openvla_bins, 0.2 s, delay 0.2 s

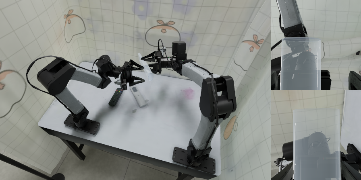R 47 -144 804, -97 -3 24, 16 68 71, 51. L 30 -77 760, 96 13 -26, 10 71 70, 78. Camera 812, 1 -64 -77

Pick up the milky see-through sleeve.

128 128 128 128 128 128 26 133 129 127 129 129 129 203
